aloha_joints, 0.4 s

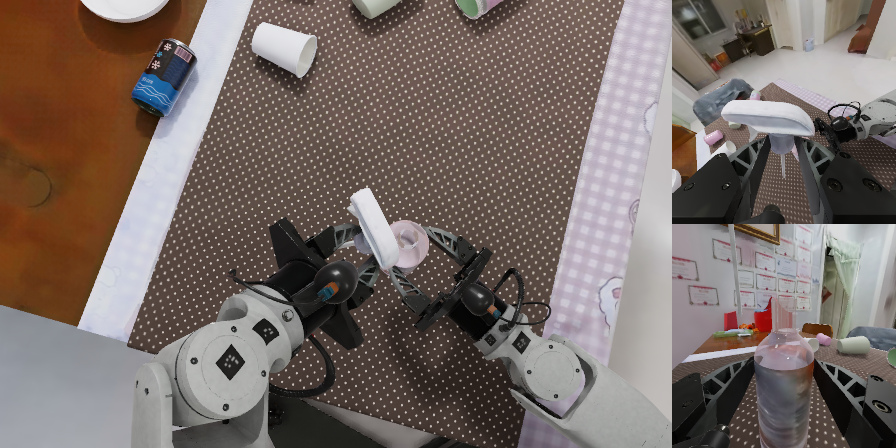R joints -103 -87 69 -93 -3 -11 -4, 478 -14 128, 95 30 0, 30 -95 -1, 64. L joints 33 -40 -43 -95 -29 27 -63, 481 51 335, 20 -78 -59, -97 -7 -23, 31. Camera 388 144 1068, 17 -9 -98, -50 -87 0
[0.568, -0.703, -0.752, -1.657, -0.514, 0.473, -1.102, 0.38, -1.800, -1.516, 1.200, -1.620, -0.055, -0.190, -0.072, 0.78]

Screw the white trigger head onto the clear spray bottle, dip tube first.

[0.661, -0.691, -0.850, -1.777, -0.661, 0.651, -0.945, 0.00, -1.802, -1.518, 1.188, -1.596, -0.069, -0.214, -0.076, 0.30]
